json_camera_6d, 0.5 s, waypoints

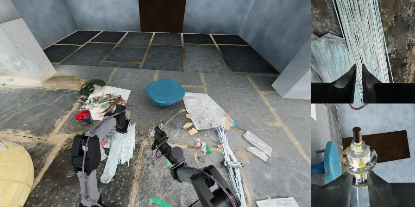R 2 155 734, -67 -64 37, 13 -60 -79, 22. L -219 211 912, 11 41 91, 98 12 -17, 8. Camera 876, 0 -70 -71
{"right": {"position": [0.002, 0.155, 0.734], "rotation": [-0.727, 0.487, -0.483, 0.125, -0.598, -0.792], "gripper": 0.022}, "left": {"position": [-0.219, 0.211, 0.912], "rotation": [0.175, -0.906, 0.385, 0.979, 0.116, -0.170], "gripper": 0.008}}

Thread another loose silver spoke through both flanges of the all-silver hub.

{"right": {"position": [0.007, 0.176, 0.749], "rotation": [-0.733, 0.464, -0.498, 0.100, -0.651, -0.753], "gripper": 0.000}, "left": {"position": [-0.237, 0.214, 0.942], "rotation": [0.041, -0.897, 0.439, 0.999, 0.029, -0.035], "gripper": 0.008}}
